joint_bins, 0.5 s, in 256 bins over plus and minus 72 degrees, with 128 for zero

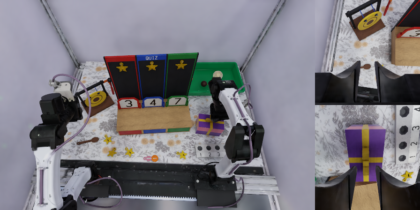R joints 5 98 84 -82 21 101, 292 -306 149, -5 -37 -93, -100 9 2, 37. L joints 6 49 71 -58 -1 -1, 226 339 304, 81 12 -58, 14 -99 -1, 28. Camera -148 -20 999, 51 1 -86, 4 -100 1

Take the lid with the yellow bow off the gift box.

128 128 121 135 128 128 114 128 128 128 128 128 128 85
